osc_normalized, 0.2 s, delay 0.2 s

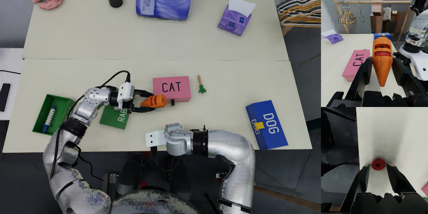R 222 -16 13, 1 -5 -100, 95 31 -1, 38. L 314 77 137, 14 -97 -19, -99 -15 3, 40. Camera 146 34 691, 27 2 -96, 19 -98 3

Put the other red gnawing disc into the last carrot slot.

[0.000, 0.000, 0.000, -0.006, 0.000, 0.004, 1.00, 0.000, 0.000, 0.000, 0.000, 0.000, 0.000, 1.00]
